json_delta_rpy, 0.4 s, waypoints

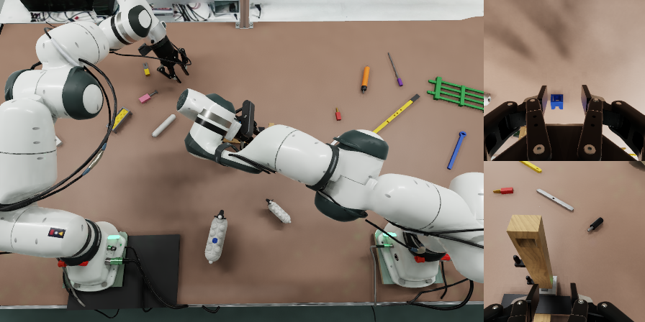R 355 -40 77, -5 -69 -72, -100 7 0, 40. L 658 270 50, -32 -39 -86, 77 -64 0, 46. Camera -85 30 1055, 34 0 -94, -1 -100 0

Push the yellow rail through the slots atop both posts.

{"right": {"position": {"x": -44.0, "y": 57.5, "z": 49.0}, "rotation": {"roll": 4.9, "pitch": 0.6, "yaw": 5.7}, "grip": 0.46}, "left": {"position": {"x": -0.3, "y": 0.1, "z": 0.0}, "rotation": {"roll": 0.0, "pitch": 0.0, "yaw": 0.1}}}
